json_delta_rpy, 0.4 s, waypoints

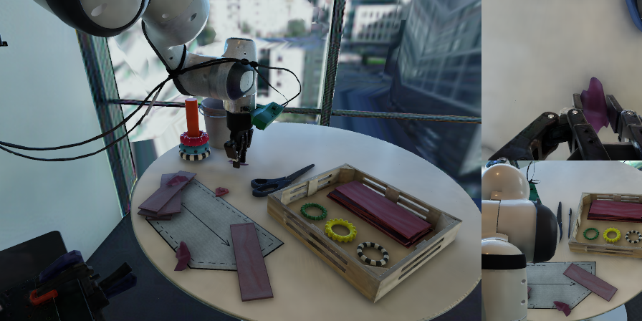R 688 191 33, 1 2 -100, -91 -42 -1, 29. Camera 202 -431 463, 54 69 -47, 78 -62 -1

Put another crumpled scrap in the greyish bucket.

{"arm": {"position": {"x": 37.7, "y": 64.8, "z": 146.7}, "rotation": {"roll": 6.0, "pitch": -7.4, "yaw": -26.6}, "grip": 0.00}}
